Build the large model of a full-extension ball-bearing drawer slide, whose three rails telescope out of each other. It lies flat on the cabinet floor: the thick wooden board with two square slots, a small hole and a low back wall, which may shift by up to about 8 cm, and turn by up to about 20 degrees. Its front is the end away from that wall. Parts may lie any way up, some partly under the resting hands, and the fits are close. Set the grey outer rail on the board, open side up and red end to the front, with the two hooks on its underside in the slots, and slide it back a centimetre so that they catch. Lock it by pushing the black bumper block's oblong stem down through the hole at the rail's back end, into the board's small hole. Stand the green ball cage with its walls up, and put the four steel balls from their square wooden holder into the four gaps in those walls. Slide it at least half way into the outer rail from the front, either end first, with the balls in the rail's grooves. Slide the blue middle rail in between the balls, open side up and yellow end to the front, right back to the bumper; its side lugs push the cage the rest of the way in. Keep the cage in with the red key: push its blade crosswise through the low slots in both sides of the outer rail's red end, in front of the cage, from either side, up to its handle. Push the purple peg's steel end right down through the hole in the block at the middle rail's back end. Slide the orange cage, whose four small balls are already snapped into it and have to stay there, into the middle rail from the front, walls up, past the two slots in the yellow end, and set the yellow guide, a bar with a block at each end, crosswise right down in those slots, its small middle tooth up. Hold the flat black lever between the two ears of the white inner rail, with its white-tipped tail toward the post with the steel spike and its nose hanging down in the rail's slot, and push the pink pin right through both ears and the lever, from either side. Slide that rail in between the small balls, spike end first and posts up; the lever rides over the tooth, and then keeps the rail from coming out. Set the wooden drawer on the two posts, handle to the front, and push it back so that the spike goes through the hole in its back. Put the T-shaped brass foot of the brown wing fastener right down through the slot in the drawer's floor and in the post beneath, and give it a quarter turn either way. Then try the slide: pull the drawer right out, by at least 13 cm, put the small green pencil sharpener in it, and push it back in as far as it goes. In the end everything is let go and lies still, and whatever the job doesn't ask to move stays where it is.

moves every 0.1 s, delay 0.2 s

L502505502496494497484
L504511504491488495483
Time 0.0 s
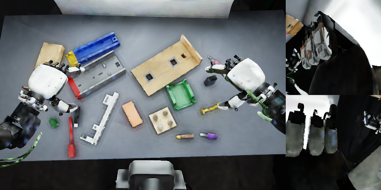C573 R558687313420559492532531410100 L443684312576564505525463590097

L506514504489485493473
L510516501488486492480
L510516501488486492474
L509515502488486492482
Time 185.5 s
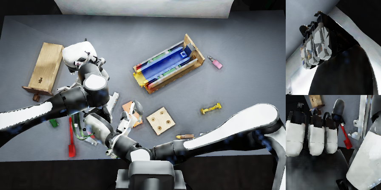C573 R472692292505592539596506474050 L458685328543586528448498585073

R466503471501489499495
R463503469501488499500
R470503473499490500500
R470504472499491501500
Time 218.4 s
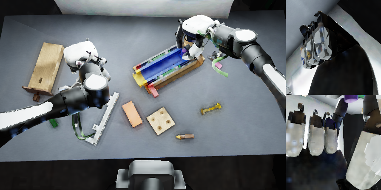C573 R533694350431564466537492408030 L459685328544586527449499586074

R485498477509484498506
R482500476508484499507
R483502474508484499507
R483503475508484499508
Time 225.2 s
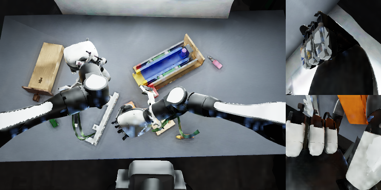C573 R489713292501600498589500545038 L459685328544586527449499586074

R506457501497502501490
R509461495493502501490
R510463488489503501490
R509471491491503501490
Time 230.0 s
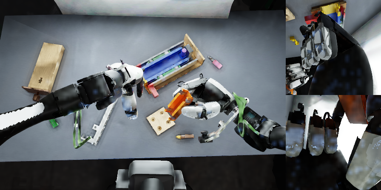C573 R526657293420441503530456415038 L493680297560563450523546586074

R521496519496512500490 L519490482495508492500
R522496517497511500490 L519488483496507490495
R527496519497513501490 L521485479496509489495
R523497517498511500490 L519487482496507490500
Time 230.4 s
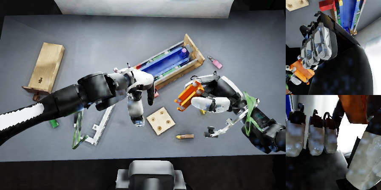C573 R533658299422441520517449416038 L500677290559553440538547579074

R512493510501506500490 L519485483496507490500
R504491505 L521482481496508488500
R501492503 L518484484496506489500
R501492503 L518482485496505489500
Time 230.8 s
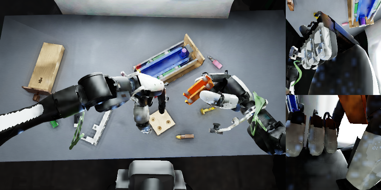C573 R540659303424443532507445417038 L508671283558542430553545572071

R501492503 L520479483496505487500
R501493502 L518481486497504488500
R500496502 L518479487497503488500
R500498501 L519476487497503486500
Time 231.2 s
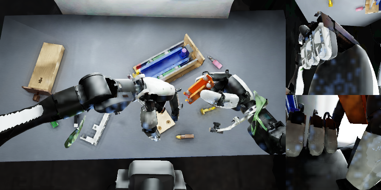C573 R540658303425442531507446416038 L515664277559528424566538565071

L517479489497503488500
L517477490496501487500
L519473491497500485500
L515478493497500488500
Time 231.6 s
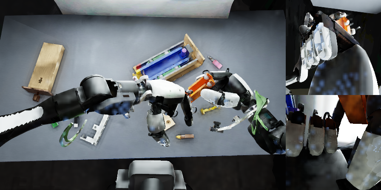C573 R540657304425442531507447416038 L522655273559515421574529561071

L514477496497499488495
L518472499496497484495
L514478499497497488500
L512479503496494489500
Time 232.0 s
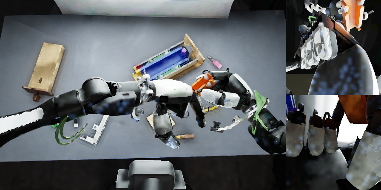C573 R540657304425442531507447416038 L528646271561502421578517561068

L513476506496493486500
L514472512495489485500
L513473517492487486500
L509482521495486489500
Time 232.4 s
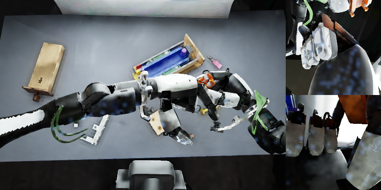C573 R540657304425442531507447416038 L533636273567486427574505567067

L507486524493484491500
L503491525491483494500
L501493526488483495500
L498502524490484498495
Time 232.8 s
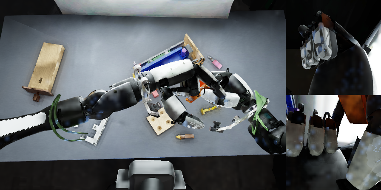C573 R540657304425442531507447416038 L536629283578471444559500581067

L497507521491486500495
L497508516493490501500
L497508511494492501500
L497508508495494501500
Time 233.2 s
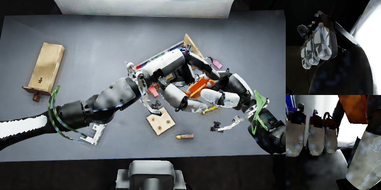C573 R540657304425442531507447416038 L536629292586463465541510591063

L498507505496496501500
L498506504497496502500
L498506504497496502500
L499505503497497501500
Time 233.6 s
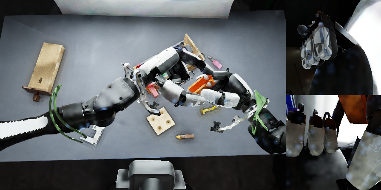C573 R540657304425442531507447416038 L534632296589463475533516593063

L499505503498497501500
L499505503498497501500
L500503501
L501501499
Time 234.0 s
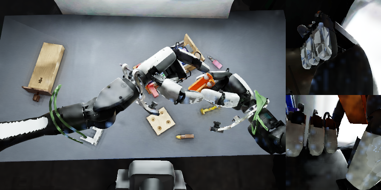C573 R540657304425442531507447416038 L533634298591464481528519594063

L501501498
L501501498
L501501498
L501501498
hold
L495512505495495503500
L490524512490490507500
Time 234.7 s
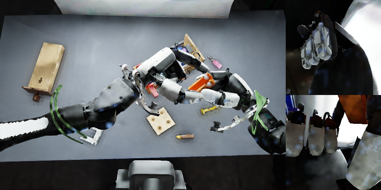C573 R540657304425442531507447416038 L533635298592464482527520594063

L486532512488488509500
L486533509488489509500
L491522504492493506500
L493518501493495505500
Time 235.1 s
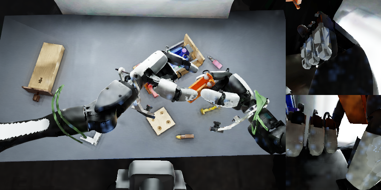C573 R540657304425442531507447416038 L529644302596472497513533593063

L493520499493496506500
L493519498492496506500
L494516499494496505500
L499512500496497503500
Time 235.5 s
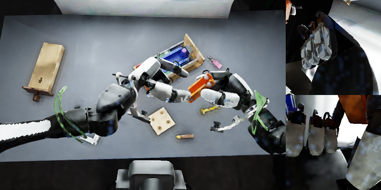C573 R540657304425442531507447416038 L526653303598481507502544590063

L503511499497498503500
L504509499497499502500
L504508499497500502500
L503508500498499502500
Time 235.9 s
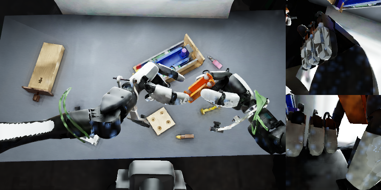C573 R540657304425442531507447416038 L526657302598486511497549587063

L503507501498498502500
L503507501498499502500
L503504501
L501502502
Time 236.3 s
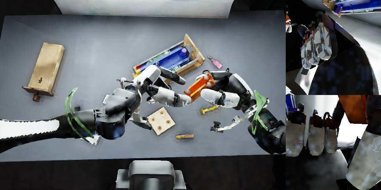C573 R540657304425442531507447416038 L527660301599489512495551586063

hold
L499501502
hold
hold
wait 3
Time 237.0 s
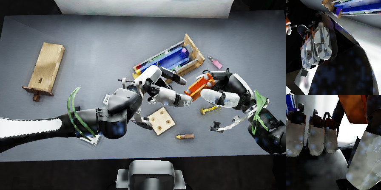C573 R540657304425442531507447416038 L528661301599490512495552585063

hold
L505502498499500500500
L509505497497500500500
L509504496
L509501498
L508499500
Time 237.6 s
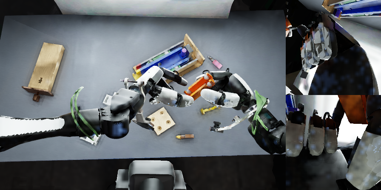C573 R540657304425442531507447416038 L529662301599490513495553584063

L508499501
L509498501
L509497501500500499500
L509497501
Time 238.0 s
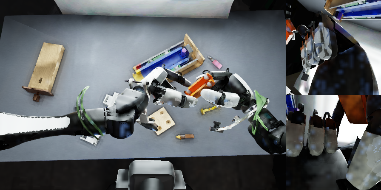C573 R540657304425442531507447416038 L532663301599491512494554584063

L507498500
L504499500501500500460
L502499500500500500460
L500499500500500500460
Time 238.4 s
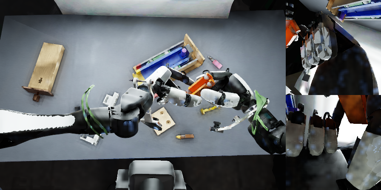C573 R540657304425442531507447416038 L535662301599490512495554584056

L500499500500500499466
L500499501500500499466
L500499500500500500466
hold
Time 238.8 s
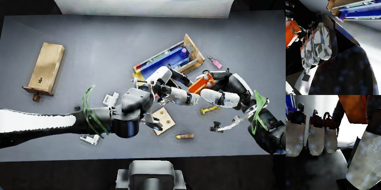C573 R540657304425442531507447416038 L535662301599490513495554584038

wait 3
R500500500500500500524
R500500500500500500524
R500500500500500500520
R500501500500500499512
R500501500499500499508
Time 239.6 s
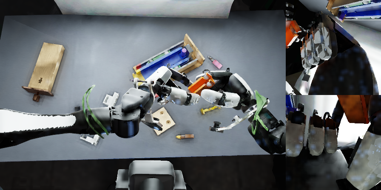C573 R540657304425441531507447416045 L535662301599491513494554584038

R500501500499500500506
R500501499500499500506
R500501499500499500505
R507507497500500500505
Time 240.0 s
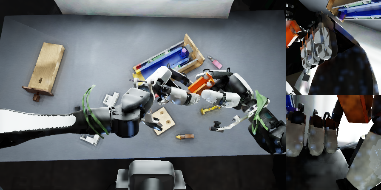C573 R540657304425441531507447416050 L535662301599491513494554584038

R515513494500500499505
R523516495500500499505
R528517497500499500505
R529514501500499500505 L488508503502499505490
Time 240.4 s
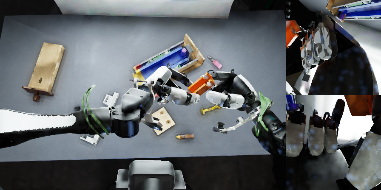C573 R545659303425441532506447415050 L535662301599491513494554584038

R527512503500499499505 L475515506503498510490
R520508503500499499505 L473515508503497510490
R509505501501499499505 L471516509503496511490
R502503499500499500505 L469518508504496513490
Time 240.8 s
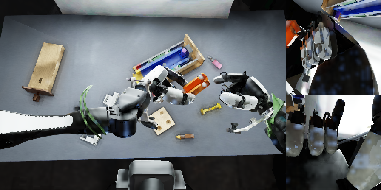C573 R555663304426441532506446416051 L530665302599498513490552585038

R499502498 L471516507504497512490
R499502498 L470517508503497512490
R499501498 L468519509504496513490
R499501498 L470517508504496512490
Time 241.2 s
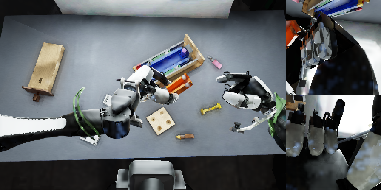C573 R557664304425441532506447415051 L519672305598514517478545587038

L470517507504497512490
L469518508504497513490
L471517507504497512490
L470517508504496512490
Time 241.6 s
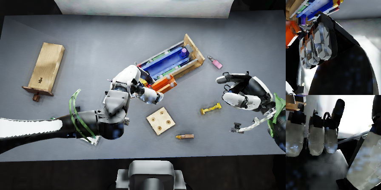C573 R557664304425441531507447416051 L508679308593528522469536588038

L467519509504496513490
L470517508503497512490
L470517508504497512490
L467518510505496513490
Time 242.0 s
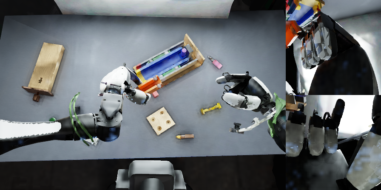C573 R557664304425441531507446416051 L497686310587542526461526588038

L469517509504496513490
L470518508503496513490
L473517508504497512490
L477515507503498510490
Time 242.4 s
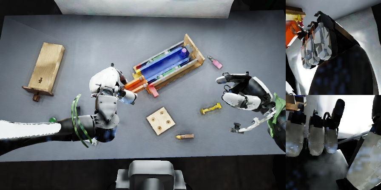C573 R557664304425441531507447416051 L485693313577554532454514587038

L482512505502498508490
L489511505502498505490
L494512505502499504490
L496512503501500503490
